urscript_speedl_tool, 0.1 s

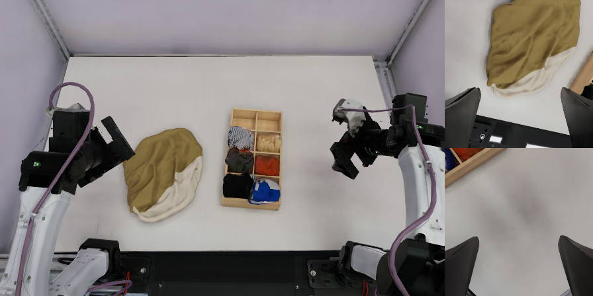R 305 762 424, -48 76 45, 61 -8 79, 86. L -259 727 389, -2 77 64, 85 -32 42, 86. Camera 947, 0 87 50, 100 0 0

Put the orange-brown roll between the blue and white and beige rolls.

speedl(in_tool([0.002, 0.001, 0.004, 0.02, 0.03, 0.01]), a=5) # right
rq_move(1) # right
speedl(in_tool([0.000, 0.000, 0.000, 0.00, 0.00, 0.00]), a=5) # left
rq_move(0) # left
